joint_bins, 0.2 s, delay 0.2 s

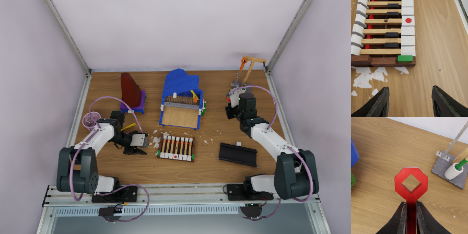R joints 9 77 43 -1 3 -11, 390 -248 156, 81 8 -58, 23 -95 19, 9. L joints -5 81 44 -56 45 94, 189 169 87, -10 -70 -71, -99 14 1, 43. Camera -146 26 968, 50 0 -87, -1 -100 -1

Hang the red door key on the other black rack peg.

118 136 125 153 128 133 0 128 128 128 128 128 128 124
